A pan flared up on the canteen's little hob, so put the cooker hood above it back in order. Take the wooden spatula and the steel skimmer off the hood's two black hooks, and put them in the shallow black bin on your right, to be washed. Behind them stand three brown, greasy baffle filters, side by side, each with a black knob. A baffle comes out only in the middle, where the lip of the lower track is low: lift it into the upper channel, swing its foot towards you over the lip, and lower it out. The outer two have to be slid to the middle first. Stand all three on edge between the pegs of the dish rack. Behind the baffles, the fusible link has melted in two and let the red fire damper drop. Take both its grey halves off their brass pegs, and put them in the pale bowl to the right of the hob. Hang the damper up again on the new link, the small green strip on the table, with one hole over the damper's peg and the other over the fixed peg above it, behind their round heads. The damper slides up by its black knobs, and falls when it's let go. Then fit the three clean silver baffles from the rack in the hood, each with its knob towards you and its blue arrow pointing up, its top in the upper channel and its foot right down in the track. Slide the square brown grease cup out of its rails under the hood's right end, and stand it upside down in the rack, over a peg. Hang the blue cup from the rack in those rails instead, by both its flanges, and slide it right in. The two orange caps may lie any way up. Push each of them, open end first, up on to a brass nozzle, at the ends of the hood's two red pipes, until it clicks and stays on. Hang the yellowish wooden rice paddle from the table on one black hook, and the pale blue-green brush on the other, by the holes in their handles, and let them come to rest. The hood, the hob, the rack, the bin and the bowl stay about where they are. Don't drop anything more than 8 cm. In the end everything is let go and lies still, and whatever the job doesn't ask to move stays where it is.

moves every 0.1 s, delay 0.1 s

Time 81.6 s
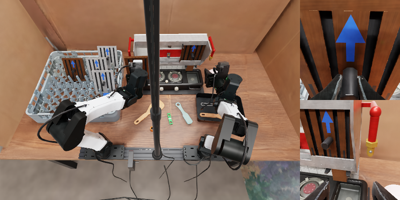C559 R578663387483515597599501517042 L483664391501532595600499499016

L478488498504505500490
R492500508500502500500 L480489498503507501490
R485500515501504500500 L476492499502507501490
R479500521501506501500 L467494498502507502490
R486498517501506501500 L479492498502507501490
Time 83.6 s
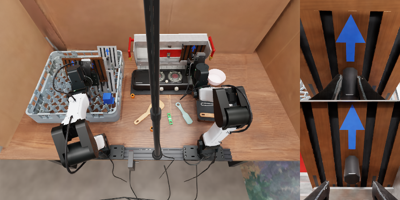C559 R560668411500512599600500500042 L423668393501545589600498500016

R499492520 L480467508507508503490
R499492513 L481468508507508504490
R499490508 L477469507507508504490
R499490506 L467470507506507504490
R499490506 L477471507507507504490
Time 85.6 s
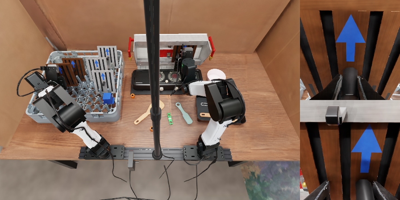C559 R544666417500510599600499500042 L378680394495548588600503505016

R474500497 L507511501503506501490
R477500496 L507509501503506501490
R478500496 L506507502504506502490
R474500496 L507509502504505502490
R479500496 L508506502503505501490
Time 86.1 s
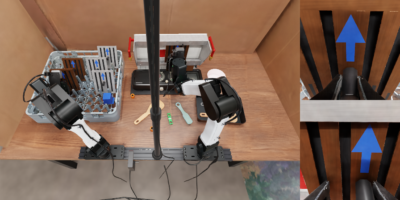C559 R535666417501510599600499499042 L378688393495548588600503504016

R484501496 L509505503503506500490
R487502495 L509502505503506501490
R486503495499500501500 L510503505503506500490
R485503495 L511503505503506500490
R485504495498499500500 L511502506503506500490
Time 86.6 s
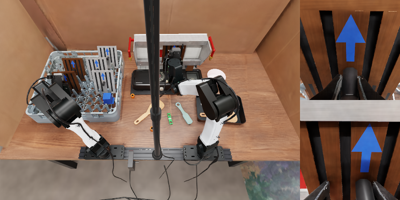C559 R531666417502510599600499498042 L379693392495548588600502504016

R485504495 L512502506503506500490
R486504495 L512504505503506499490
R487503495 L511504504502506499490
R489503495 L511504504501505499490
R489503495 L511504503501505499490
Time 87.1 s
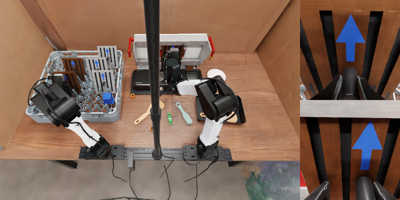C559 R529666417502511599600498498042 L379694393496546589600503503016

R489502496 L511504503501505499490
R490503496 L511504503501505499490
R492502496 L511504503501505499490
R496502498 L510504503500504499490
R498501499 L508503502500504499490
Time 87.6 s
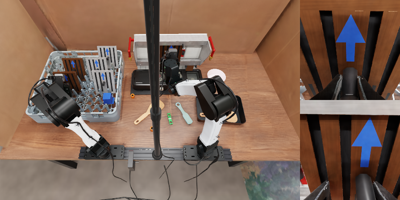C559 R527667416501512599600498499042 L379694393497545589600502502016

L506503502500503499490
L504503501
L502502500
L501502500
L501502500
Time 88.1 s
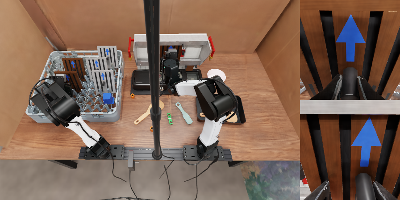C559 R526667416501512599600499499042 L381694394500545589600502499016

L501502499
L501502499
L501502499
L500502499
L500502499
hold
L500501500499500500518
L500501500499500500518
L499500500500500500515
L494491501502499502500
L493490501502498503500
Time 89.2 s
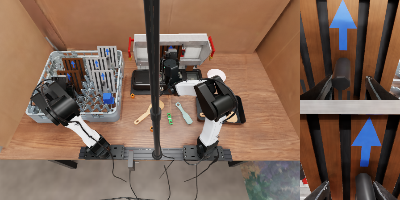C559 R526667416501512599600499499042 L383697393503548588600499497034

L494490502502498502500
L494490502502499502500
L494477496504499504500
L495463491507500506500
L496461490507501506500
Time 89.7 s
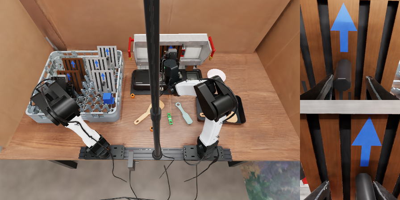C559 R526667416501512599600499499042 L383695393502546589600501498034

L497460486505502505500
L499463484503502503500
L496461487504502505500
L506457489502501505500
L517458488499501503500
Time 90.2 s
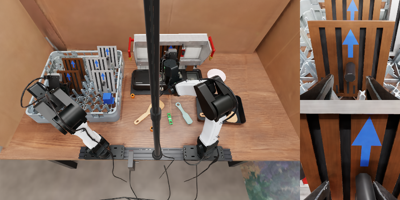C559 R526667416501512599600499499042 L382684386500544590600503498034

L513465493500501504500
L516473503501500505514
L526486509500500502514
L537492511499499499507
L530499505498497497500
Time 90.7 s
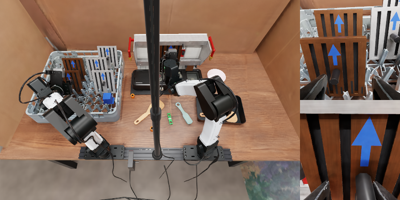C559 R526667416501512599600499499042 L392674385502545589600506495047

L528502505498496497500
L530500506499495498500
L537497508500496498500
L526497505500495498500
L525500505500494498500
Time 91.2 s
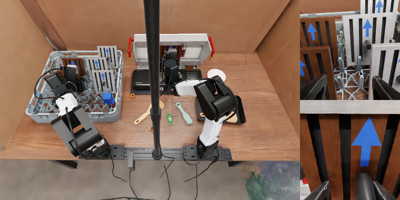C559 R526667416501512599600499499042 L407672389504545589600505492048

L528502505500494498500
L536502505501495498500
L523501503501494498500
L522501502500493497500
L526502502501493497500
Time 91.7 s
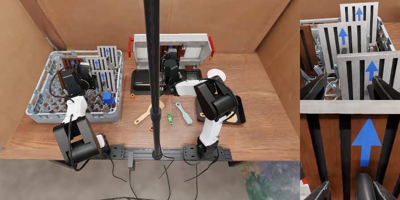C559 R526667416501512599600499499042 L423671392506542591600505491048

L534500503502494497500
L522501501501494497500
L520502501501493497500
L525502502502493497500
L533502503502494497500
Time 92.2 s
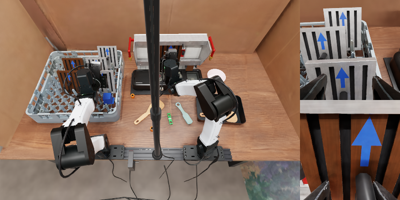C559 R526667416501512599600499499042 L438670393508539592600503491048

L520502501501493497500
L518501503501492498500
L522500505501492498500
L530499508501494498500
L518499507501493498500
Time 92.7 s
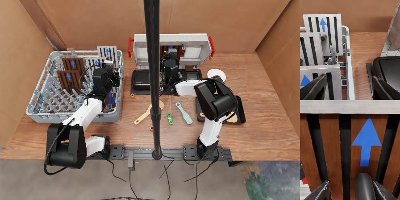C559 R526667416501512599600499499042 L452668394509536593599502490048

L519492509503492499500
L524486511504493499500
L532483513505494499500
L521482511505493498500
R504501494 L522483511505492498500
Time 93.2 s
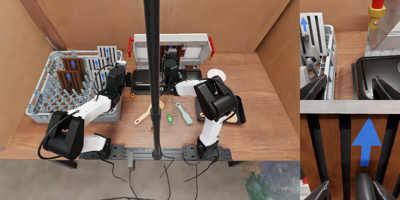C559 R526667416501512599600499499042 L468670396509536593599502489048

R508502488 L526483512505493498500
R512502482500499499500 L534482513505494499500
R511492485 L523484511505493499500
R509481481505499502500 L524483511505493498500
R507479476505500503500 L528484511505493498500
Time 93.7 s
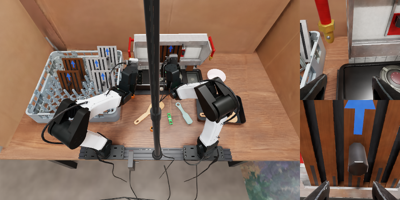C559 R528673411501517599600496500042 L481668398508533594599503490048

R507481470504500502500 L536483511505494498500
R505482476504501502500 L525486509505494499500
R520484483504501502500 L525486508505493499500
R535487487502500501500 L529487508505493499500
R543488487501498500500 L538487509505494498500
